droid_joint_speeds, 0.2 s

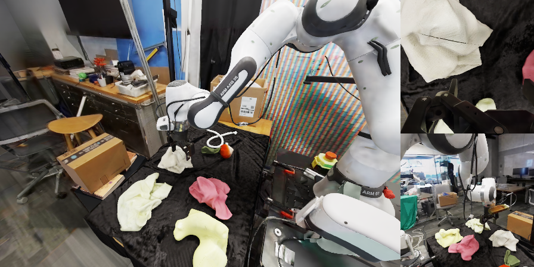R joints -19 39 32 -108 -32 141 -50, 617 134 128, 2 0 -100, -99 13 -2, 88. Camera 283 538 616, 41 -71 -57, -86 -51 2

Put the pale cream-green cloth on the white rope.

[0.19, 0.18, 0.00, 0.32, -0.02, -0.19, -0.08, 0.00]
